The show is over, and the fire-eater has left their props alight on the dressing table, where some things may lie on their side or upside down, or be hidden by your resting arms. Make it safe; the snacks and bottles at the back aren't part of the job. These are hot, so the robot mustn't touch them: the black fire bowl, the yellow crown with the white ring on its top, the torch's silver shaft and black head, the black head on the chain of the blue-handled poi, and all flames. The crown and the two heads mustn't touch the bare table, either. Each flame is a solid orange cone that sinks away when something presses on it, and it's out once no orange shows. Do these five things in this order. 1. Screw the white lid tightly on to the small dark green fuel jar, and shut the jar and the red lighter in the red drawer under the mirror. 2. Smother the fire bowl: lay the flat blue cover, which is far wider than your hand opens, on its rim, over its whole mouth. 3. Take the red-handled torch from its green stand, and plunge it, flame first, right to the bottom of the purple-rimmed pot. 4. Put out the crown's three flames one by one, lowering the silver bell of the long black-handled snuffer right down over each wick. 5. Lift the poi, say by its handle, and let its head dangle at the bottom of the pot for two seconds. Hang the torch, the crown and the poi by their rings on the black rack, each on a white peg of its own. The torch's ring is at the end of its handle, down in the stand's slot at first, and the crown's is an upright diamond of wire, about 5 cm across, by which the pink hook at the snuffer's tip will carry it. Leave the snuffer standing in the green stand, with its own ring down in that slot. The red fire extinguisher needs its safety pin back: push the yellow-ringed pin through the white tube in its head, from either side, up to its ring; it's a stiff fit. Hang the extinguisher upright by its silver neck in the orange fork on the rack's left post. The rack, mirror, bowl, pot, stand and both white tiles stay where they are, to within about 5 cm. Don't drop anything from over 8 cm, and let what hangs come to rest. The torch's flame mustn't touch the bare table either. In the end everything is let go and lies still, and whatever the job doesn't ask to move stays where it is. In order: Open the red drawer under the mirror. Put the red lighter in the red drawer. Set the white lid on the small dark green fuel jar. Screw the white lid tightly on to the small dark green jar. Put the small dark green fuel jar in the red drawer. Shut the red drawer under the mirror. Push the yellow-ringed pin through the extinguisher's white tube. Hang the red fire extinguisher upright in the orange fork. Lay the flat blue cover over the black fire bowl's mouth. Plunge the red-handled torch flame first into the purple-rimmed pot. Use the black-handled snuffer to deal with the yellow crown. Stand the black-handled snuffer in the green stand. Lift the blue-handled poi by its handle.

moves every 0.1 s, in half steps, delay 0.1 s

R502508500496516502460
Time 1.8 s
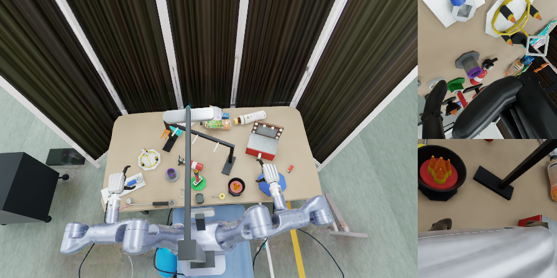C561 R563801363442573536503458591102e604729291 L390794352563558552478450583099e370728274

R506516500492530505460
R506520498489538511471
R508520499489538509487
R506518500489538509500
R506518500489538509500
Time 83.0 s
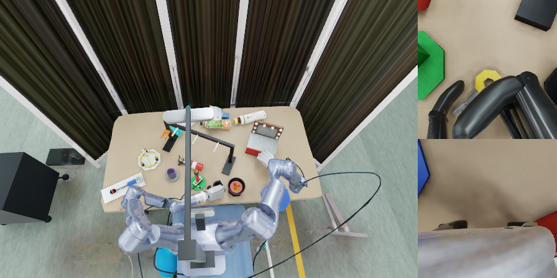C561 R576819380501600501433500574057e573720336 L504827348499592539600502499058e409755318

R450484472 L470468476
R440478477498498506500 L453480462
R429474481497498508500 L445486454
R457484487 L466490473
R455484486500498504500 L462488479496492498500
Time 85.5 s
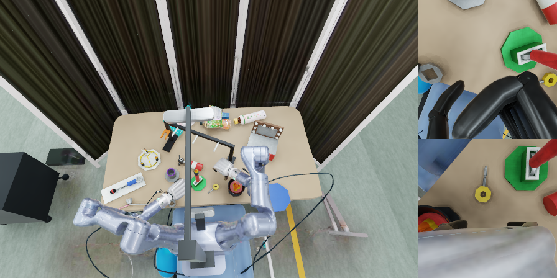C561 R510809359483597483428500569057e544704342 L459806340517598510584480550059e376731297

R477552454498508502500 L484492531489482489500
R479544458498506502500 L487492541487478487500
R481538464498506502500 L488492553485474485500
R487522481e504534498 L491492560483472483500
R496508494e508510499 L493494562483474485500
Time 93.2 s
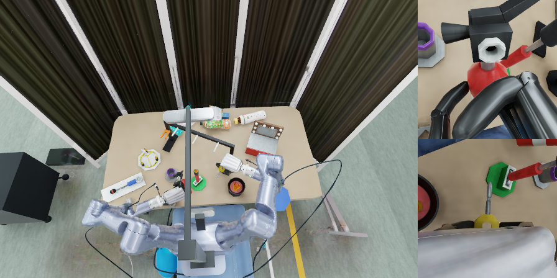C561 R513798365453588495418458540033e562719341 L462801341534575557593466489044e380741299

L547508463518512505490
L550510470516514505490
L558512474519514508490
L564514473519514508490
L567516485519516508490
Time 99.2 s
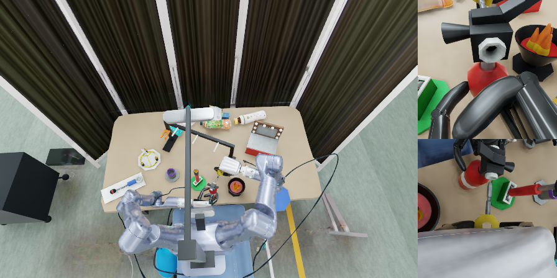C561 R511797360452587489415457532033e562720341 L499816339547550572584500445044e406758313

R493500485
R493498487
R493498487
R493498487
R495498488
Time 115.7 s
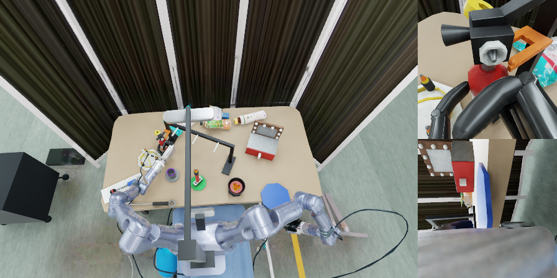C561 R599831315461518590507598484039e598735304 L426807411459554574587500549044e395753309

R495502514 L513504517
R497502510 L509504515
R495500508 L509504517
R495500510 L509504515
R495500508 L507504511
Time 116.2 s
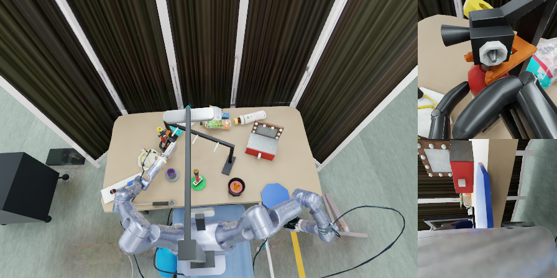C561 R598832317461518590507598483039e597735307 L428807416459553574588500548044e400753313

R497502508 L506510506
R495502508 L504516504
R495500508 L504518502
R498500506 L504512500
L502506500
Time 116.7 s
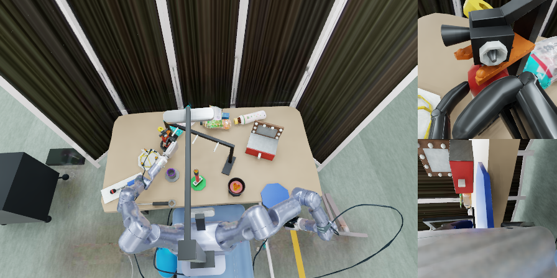C561 R597832319461518590507598483039e597735308 L429810417459553574587500548044e404755314

hold
hold
hold
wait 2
R498500500500500500464 L502502500500500500527
R498500500500500500464 L502502500500500500527
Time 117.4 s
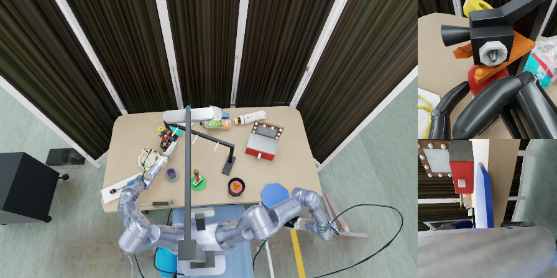C561 R597832319461518590507598484023e597735308 L429810418459553574587500548044e404756314

L502502498500500500522
L500502498498500500507
hold
L496502500
L496502500
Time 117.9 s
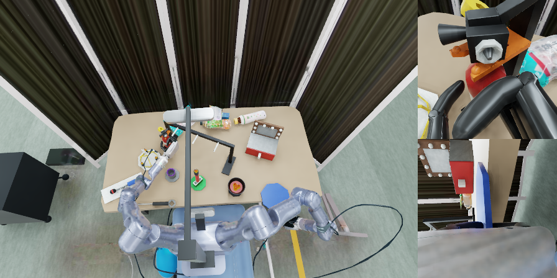C561 R597832320461518590507598484007e597734308 L430810417460553574588500548058e404755314

R498480496500498500498 L508502473
R494462494500496500498 L522502446500502500500
R496462496 L522506448
R484464503500494502498 L510502447498508500500
R469460508500488502498 L505500436498516504500
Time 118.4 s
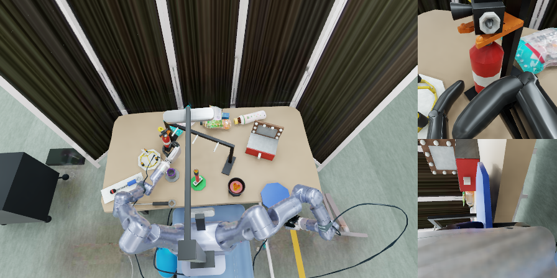C561 R596826319459518589508598484007e597729311 L434810408461553575589500546058e398755309

R467458513500488500498 L505500430498520506500
R461456515500488500498 L503500430498522504500
R455452517500484500498 L499500432500526506500
R463460515498486500498 L494500445500522506500
R463462515498486500498 L498498444500522504500
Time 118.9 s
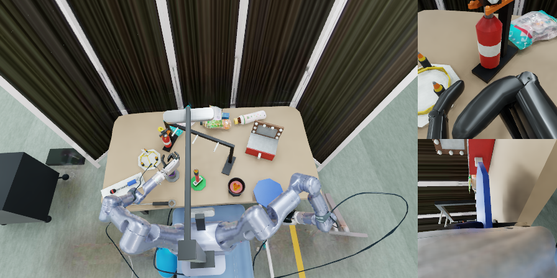C561 R586815322448518584509598485007e592719319 L436810391474553581596504528058e388749304

R453458516500484500498 L507494436502526502500
R457464517500486500498 L506496444502524502500
R455470517500486500498 L508496444502522500500
R448470518500482498498 L513496439502526498500
R452472518500484500498 L512498445502522498500
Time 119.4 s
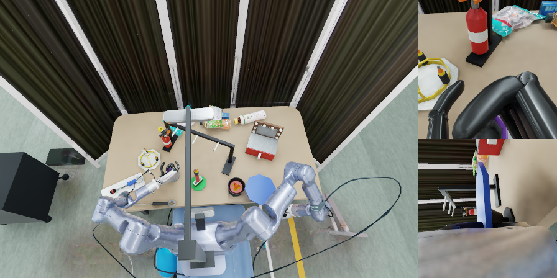C561 R574807327437518576511598486007e585709327 L438808376493551586600504506058e385746303

R450478520500482500498 L516494449504522496500
R442484520498480500497 L525494442504526494500
R446486520500482500497 L524496448502522496500
R448490518500482498497 L532500450502522496500
R444494520500480498497 L542500449502526496500
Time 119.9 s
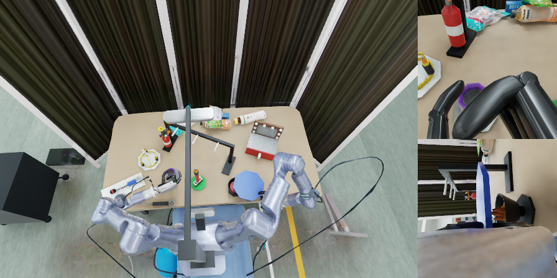C561 R558802332425519563514598488007e573702334 L445806362514548587599500484059e386747302

R450496518500484500497 L541502457502522496500
R467506512500490500497 L545502465502520498500
R475514510500492500497 L557506464504524498500
R479516508500492500497 L559506466504524498500
R489510507 L554508472502522500500
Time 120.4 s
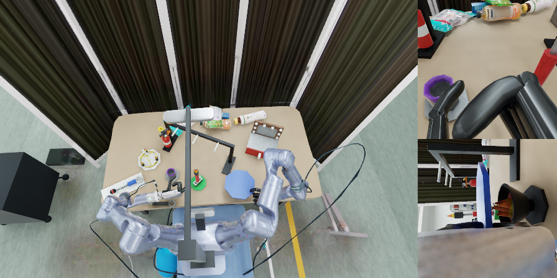C561 R549803336418518554515598490007e565700337 L458807352534545583593498463059e390750305

R498504504 L550508480502518500500
L543508483502514500500
L533506487502512500500
L527506490502510502500
L515504493
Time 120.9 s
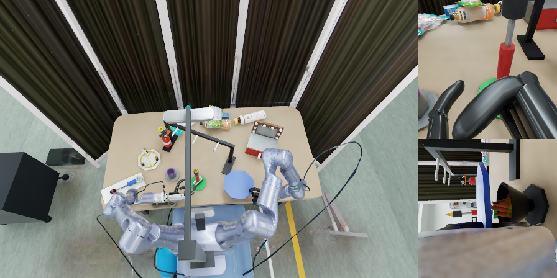C561 R549804336418519554516598490007e564701338 L467808348543543579588499452059e395753309

L513504493500504500500
L515506493
L517504493500504500500
L515504493500506502500
L515504493502506502500
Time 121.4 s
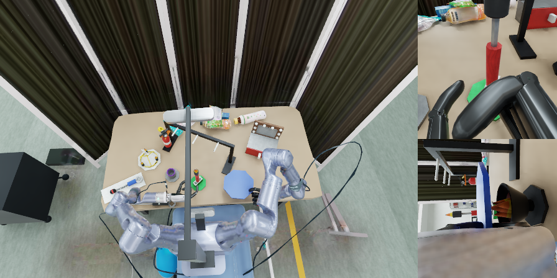C561 R549804336418519554516598490007e564701338 L471808347546543578586499449059e397753310

L515506493502506500500
L508506495
L504502498
hold
hold
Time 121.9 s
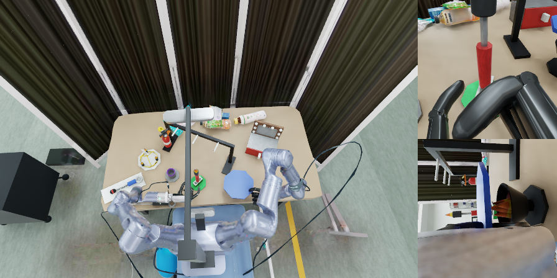C561 R549804336418519554516598490007e564701338 L473809346549542577584500446059e399754311

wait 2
R500516500502502502497
R498530498504502504497
R500524496
R502520498
R502522500
R502522498
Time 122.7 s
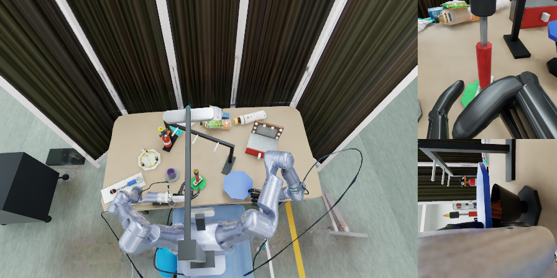C561 R549809336418516555513599492007e567706338 L473809346549542576584500446059e399754311

R502514498
R502512496
R502514496
R502516498
R502516498
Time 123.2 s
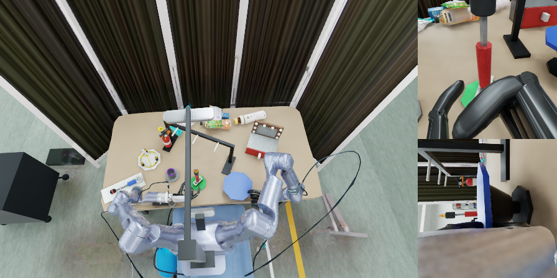C561 R549813336418516555513599492007e568710338 L473809346549542576584500446059e399754311

R502512498
R502506496
hold
hold
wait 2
R502502498500500500529 L500500500500500500485
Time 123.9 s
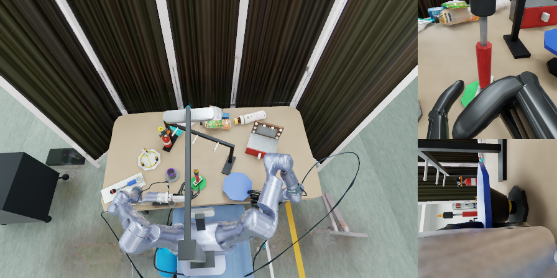C561 R549814336418516555513599492007e568711338 L473809346549542576584500446059e399754311

R502502498500500500529 L500500500500500500485
R500500498500500500516 L500500500500500500495
R500500500500500500505 L500500500
hold
hold
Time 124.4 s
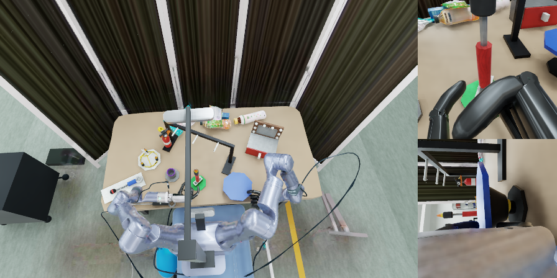C561 R549815336418516555513599492024e569712338 L473809346549542576584500446051e399754311

hold
R523500484 L509500515498498502500
R542498471 L518500527
R538498475 L512498527
R529494482 L511500519
R527490482 L511498517
R530492480 L511496517
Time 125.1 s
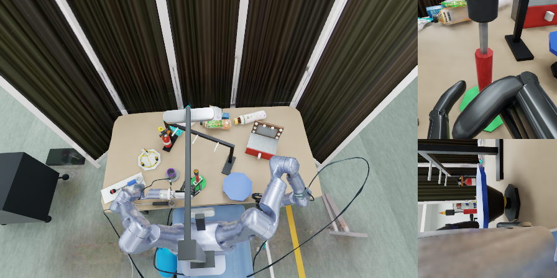C561 R556814331418516556513599492024e574713335 L476809350548544576585500447051e401754313

R521492486 L509498513
R517494487 L507498511
R515492489 L507498511
R513492491 L507498511
R511490493 L507498509
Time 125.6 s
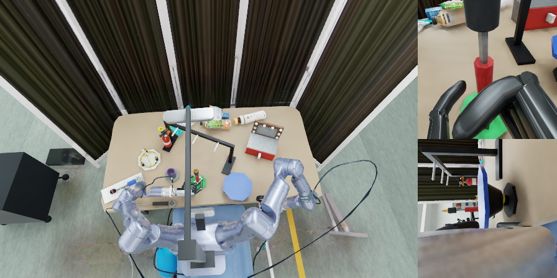C561 R561813328418516556513599492024e577713333 L477809353548544576585500447051e403755314

R511490493 L505498508
R511492493 L505498508
R506496494 L504498504
R504498498
hold
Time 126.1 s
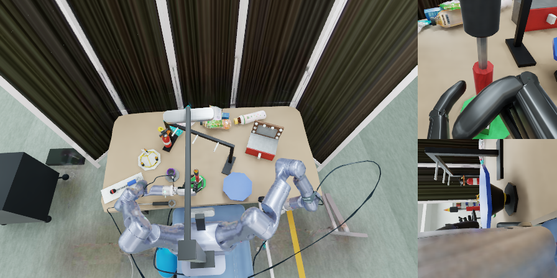C561 R563811326418516555513599492024e579713332 L478809355548544576585500447051e405756315

hold
hold
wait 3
L500500502502500500460
L500500502500500500460
L500500500500500500482
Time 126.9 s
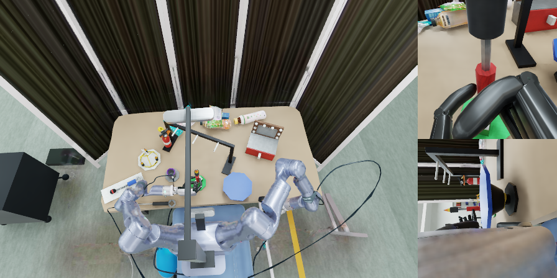C561 R563811326418516555513599492025e579713332 L479809355548543577585500447021e405755315

L500500500500500500486
L500500500500500500486
L500500500500500500486
L500466500
L500432500
L494418504490500495490
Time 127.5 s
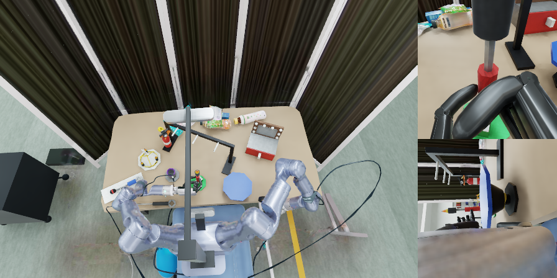C561 R563811326418516555513599492025e579712332 L479805355548543577585500447019e402752316

L490426505483500491490
L485452507477500484490
L483476507471498480490
L483490507469498480490
L485490507470500478490
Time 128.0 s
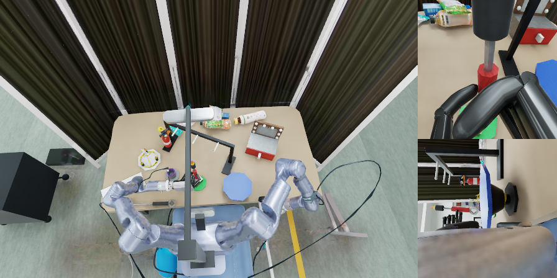C561 R563811326418516555513599492025e579712332 L476792356553552567584478450019e397744318

L485488507470498478490
L485488507472498478490
L483490507472498478490
L483490507469498480490
L484490505469498480490
